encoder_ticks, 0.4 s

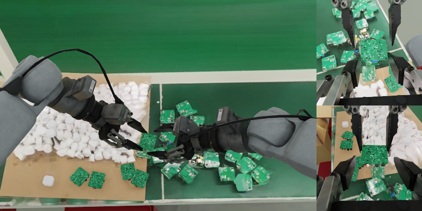R joints -121 -51 65 99 94 6 -27, 512 12 127, 21 79 -57, 97 -26 0, 63. L joints -27 -51 62 -71 -48 9 76, 519 42 125, -18 -68 -71, -97 25 0, 41. Camera 109 16 1064, 47 -2 -88, -4 -100 0
668,1466,2793,3175,3121,2116,1738,63,1744,1473,2752,1235,1503,2147,2908,41

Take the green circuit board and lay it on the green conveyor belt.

668,1466,2793,3174,3121,2116,1737,10,1744,1473,2752,1235,1502,2148,2907,0
